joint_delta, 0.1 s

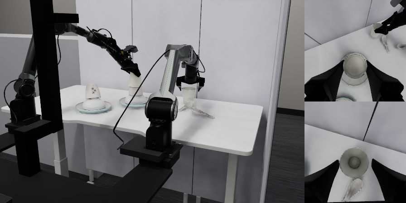R joints 7 139 -116 11 35 -21, 611 -208 85, 60 21 -77, 33 -94 0, 88. L joints -29 113 -86 0 24 -1, 476 44 166, 61 -32 -73, -48 -88 -1, 53. Camera -818 -645 426, 88 40 -27, 42 -91 1

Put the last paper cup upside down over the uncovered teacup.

R504507486500501506501 L500505512501474500498
